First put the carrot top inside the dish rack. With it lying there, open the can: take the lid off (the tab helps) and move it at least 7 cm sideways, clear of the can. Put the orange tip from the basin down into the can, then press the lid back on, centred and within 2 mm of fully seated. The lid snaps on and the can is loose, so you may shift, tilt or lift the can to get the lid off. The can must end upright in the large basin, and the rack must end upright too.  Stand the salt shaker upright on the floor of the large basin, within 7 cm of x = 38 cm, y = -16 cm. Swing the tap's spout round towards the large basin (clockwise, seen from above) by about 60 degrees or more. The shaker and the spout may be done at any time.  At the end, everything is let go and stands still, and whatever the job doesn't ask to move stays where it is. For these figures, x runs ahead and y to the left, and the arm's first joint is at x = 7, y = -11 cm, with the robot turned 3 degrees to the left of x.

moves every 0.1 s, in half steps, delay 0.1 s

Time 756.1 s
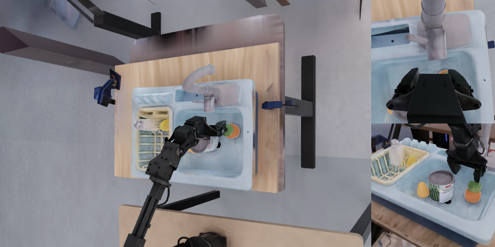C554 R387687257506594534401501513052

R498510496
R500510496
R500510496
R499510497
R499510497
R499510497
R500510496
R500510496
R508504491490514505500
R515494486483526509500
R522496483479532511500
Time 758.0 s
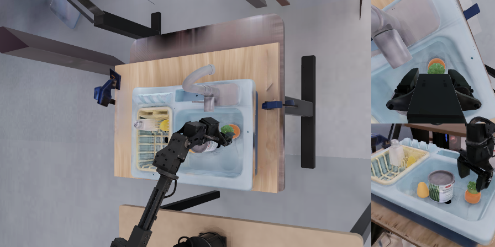C554 R393688251502600508415498553052

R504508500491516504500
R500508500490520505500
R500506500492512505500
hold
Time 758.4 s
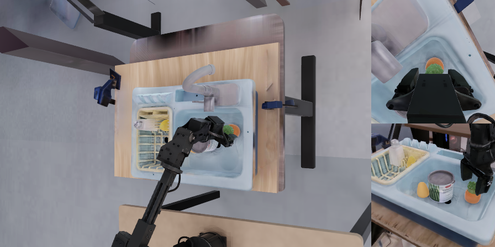C554 R393690251500600502421499561052

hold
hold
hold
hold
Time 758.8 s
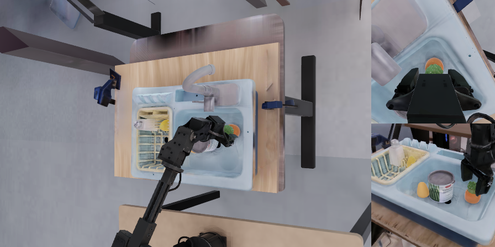C554 R393690251500600502421499561052

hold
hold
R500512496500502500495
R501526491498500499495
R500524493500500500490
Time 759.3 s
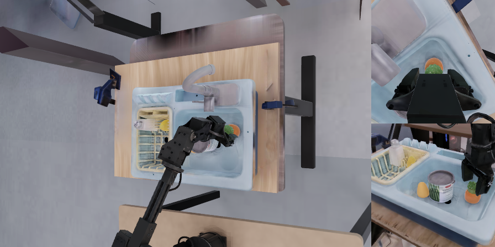C554 R393691250500600501421499561048

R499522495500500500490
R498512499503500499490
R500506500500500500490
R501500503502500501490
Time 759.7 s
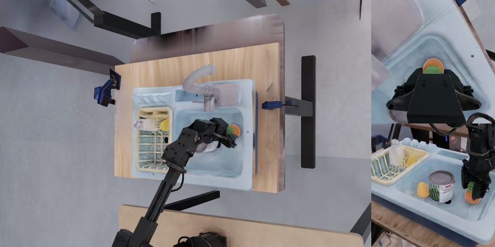C554 R393694250500600501421499562033

R500502500500500500490
R501502498501500498490
R500502500501500498490
R500478500500498500495
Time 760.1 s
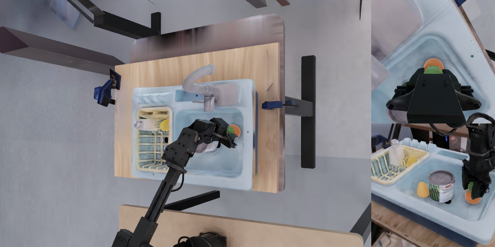C554 R393694250500600501421499562030

R499456502502496501495
R499436502503494499495
R499428502503492499505
R496422502505490499500
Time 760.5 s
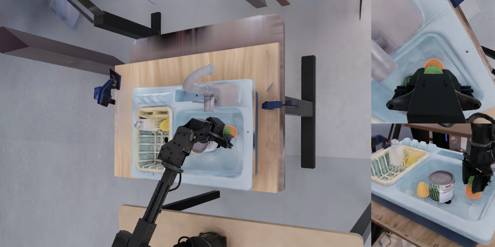C554 R393686249499600498420500560030

R491428499505490499500
R469442493504488498500
R446458489505488499500
R434470486505488499500
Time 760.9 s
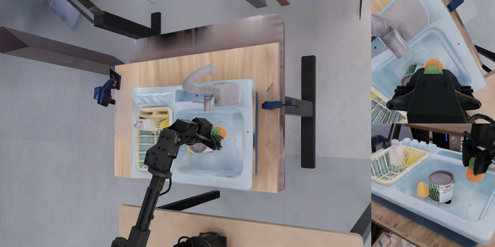C554 R390675249499600500417499556030

R426476484503488499500
R427482482503488499500
R428484480503486499500
R426486479503486499500
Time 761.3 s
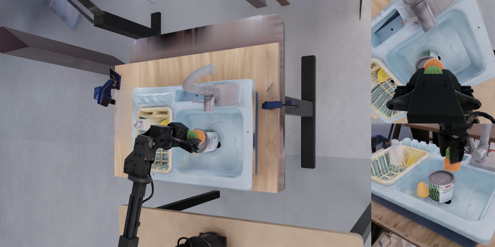C554 R376672246499600500414499551030

R425486481503488499500
R426490479503488499500
R429492478503486499500
R429496478503486499500
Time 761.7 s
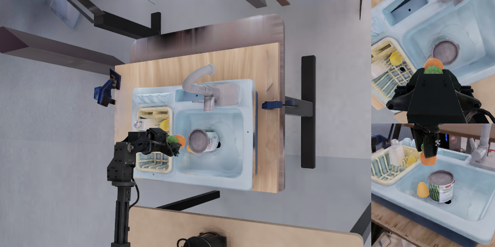C554 R362672242499600500411499546030

R430500481503486499500
R430508481503486499500
R431514479503486499500
R436524482504486500500
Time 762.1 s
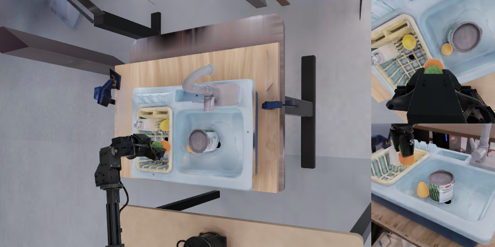C554 R349674239499600498409500540030

R439534485504488500500
R453542486503488499500
R467544489502488501500
R476538493500492500500
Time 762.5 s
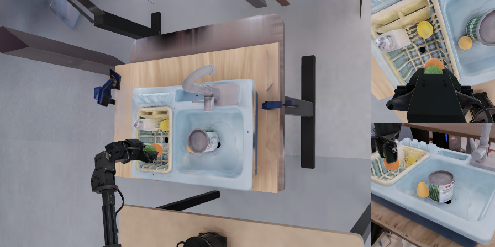C554 R340681236499600501406499534030

R486532496500494500500
R488530497502494501500
R493528496500494500500
R492522498500494500500
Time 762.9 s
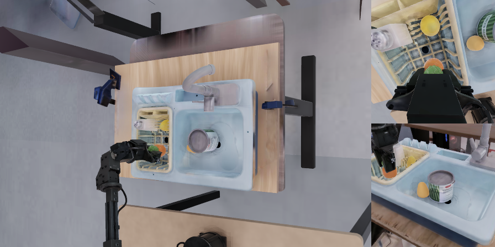C554 R339686236499600500405499532030

R494518499
R494514499
R497514498501494498500
R496516500503494499500
